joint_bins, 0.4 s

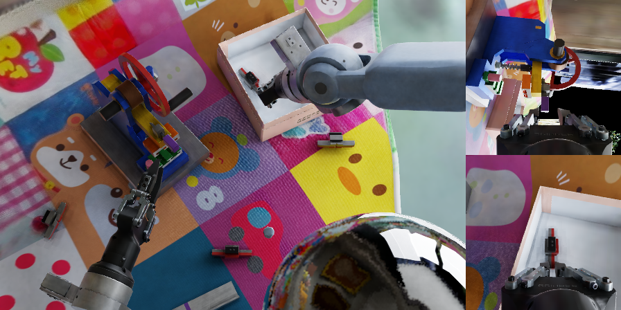R joints 15 38 -75 97 109 -25 34, 558 -195 14, 47 14 -87, 27 -96 -1, 10. L joints 36 -24 46 -117 -144 -14 29, 420 55 170, 74 -68 -4, 8 4 100, 31. Camera 33 93 1113, 35 -15 -92, -40 -92 0

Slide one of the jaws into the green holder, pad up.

137 125 124 133 134 126 130 0 135 162 128 110 122 135 144 77
